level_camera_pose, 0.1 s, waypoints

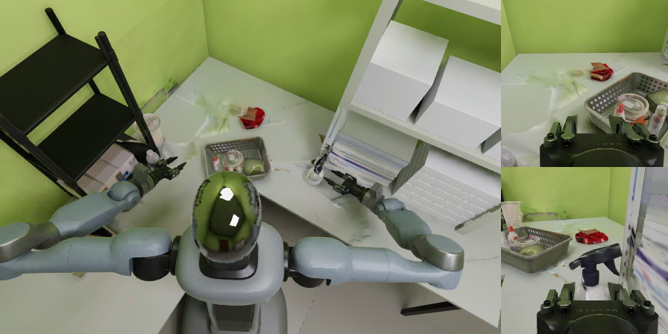R 375 1164 620, -63 34 69, 74 0 67, 49. L -269 1106 648, 49 45 74, 83 0 -55, 46. Camera 1287, 2 87 49, 100 -2 0
R594791405437534569574500567049 L433776412549545574583500445046

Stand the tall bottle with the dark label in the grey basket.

R594791405437534569574500567048 L400774410516543589598500482050
